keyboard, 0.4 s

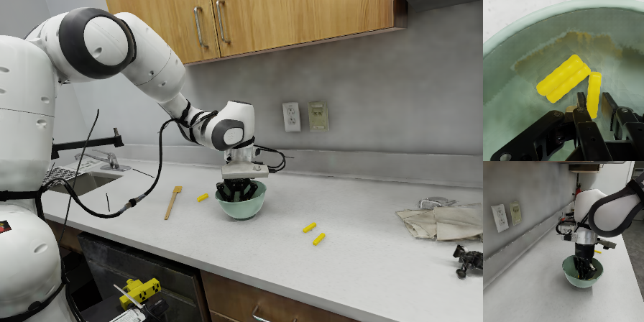R -84 444 865, -19 98 2, -97 -19 -16, 22. Camera 473, -5 31 95, 99 15 0

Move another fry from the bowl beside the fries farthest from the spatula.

> d2 r13 s1 x21
